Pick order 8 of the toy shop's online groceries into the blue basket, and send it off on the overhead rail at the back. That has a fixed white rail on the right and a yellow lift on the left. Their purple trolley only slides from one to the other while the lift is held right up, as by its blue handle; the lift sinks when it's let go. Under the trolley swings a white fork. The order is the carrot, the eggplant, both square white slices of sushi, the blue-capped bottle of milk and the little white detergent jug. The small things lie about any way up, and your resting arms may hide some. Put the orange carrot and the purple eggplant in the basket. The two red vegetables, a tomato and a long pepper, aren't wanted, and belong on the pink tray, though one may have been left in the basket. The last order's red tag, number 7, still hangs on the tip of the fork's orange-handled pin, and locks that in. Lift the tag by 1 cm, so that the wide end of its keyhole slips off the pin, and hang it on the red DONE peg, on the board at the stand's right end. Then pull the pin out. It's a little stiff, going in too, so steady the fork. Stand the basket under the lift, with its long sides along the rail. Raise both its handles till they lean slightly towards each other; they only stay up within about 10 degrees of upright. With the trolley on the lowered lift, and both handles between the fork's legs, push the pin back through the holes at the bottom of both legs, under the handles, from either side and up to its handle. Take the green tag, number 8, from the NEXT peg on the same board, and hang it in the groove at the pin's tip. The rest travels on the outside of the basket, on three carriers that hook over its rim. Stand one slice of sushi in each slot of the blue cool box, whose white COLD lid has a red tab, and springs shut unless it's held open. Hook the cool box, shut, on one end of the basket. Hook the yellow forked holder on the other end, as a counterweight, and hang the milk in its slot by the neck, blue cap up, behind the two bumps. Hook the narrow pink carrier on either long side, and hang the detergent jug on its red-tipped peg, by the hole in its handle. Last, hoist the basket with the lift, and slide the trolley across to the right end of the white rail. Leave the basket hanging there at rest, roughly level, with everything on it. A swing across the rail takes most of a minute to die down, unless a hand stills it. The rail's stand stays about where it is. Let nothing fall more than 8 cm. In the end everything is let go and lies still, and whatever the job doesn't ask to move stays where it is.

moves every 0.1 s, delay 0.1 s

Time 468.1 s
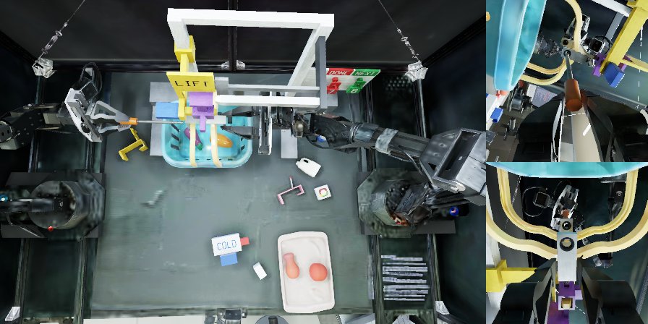C581 R495665302400500502498502400020 L439671302600500499501408539016

L504500500
L504501500
L506500501
L507501500
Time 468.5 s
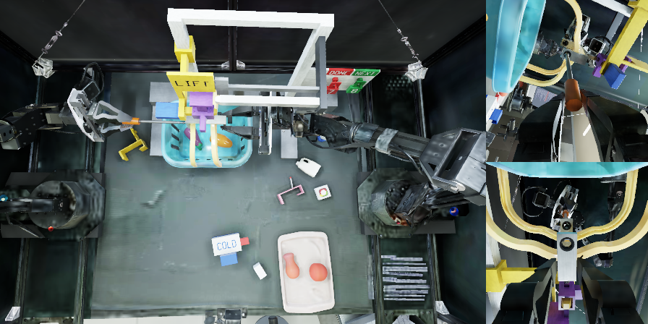C581 R495665302400500502498502400020 L440671303600500500501408539016

L508500500
L508501500
L508501500
L508501500
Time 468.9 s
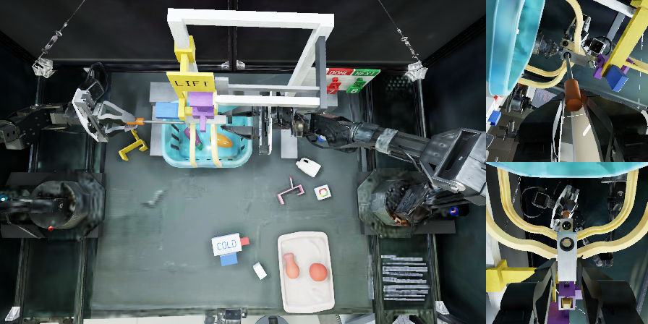C581 R496665302400500502498502400020 L443671302600500499501408539016

L505501500
L503502501
L500501501
hold
